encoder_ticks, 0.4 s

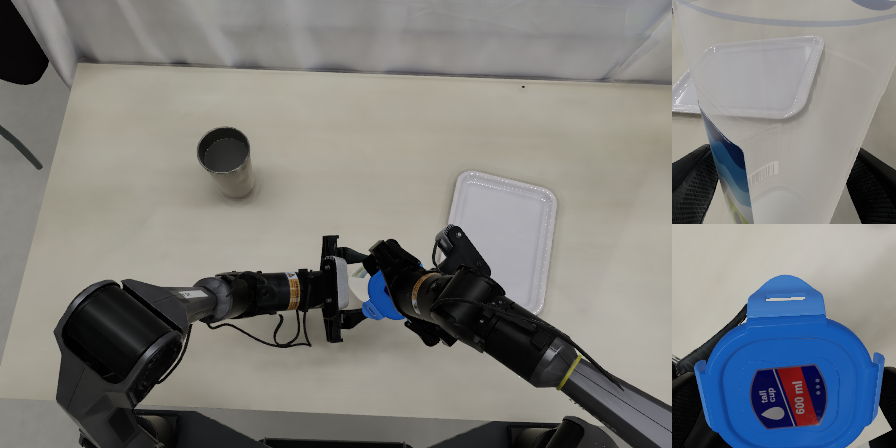R joints 50 81 -59 -7 53 102, 217 -68 192, 28 22 -94, -69 -63 -35, 98. L joints -34 110 -36 54 -52 0, 241 -35 106, 20 -88 -42, -95 -7 -30, 73. Camera 52 18 912, 34 1 -94, 3 -100 0
2617,2966,1381,1965,2649,3203,98,1666,3301,1639,2657,1460,2051,73

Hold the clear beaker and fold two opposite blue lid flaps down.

2614,2976,1393,1955,2631,3201,99,1667,3302,1639,2658,1452,2047,55
